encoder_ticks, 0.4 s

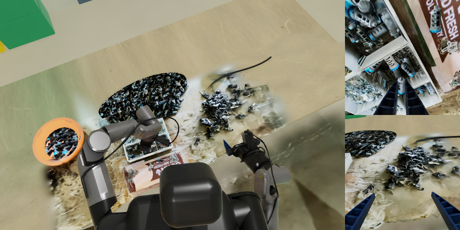R joints 18 -21 -32 -142 122 -70 71, 342 -308 139, 78 24 -57, 26 -96 -4, 101. L joints -97 40 -100 -83 -80 -73 -46, 381 142 39, -9 17 -98, -96 25 13, 11. Camera 13 6 1215, 41 -2 -91, -10 -99 -2
2252,1813,1683,435,3441,1247,2861,101,944,2505,910,1104,1133,1219,1525,11

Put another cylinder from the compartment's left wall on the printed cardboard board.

2252,1813,1683,435,3441,1247,2861,101,906,2547,924,1023,1146,1199,1485,0
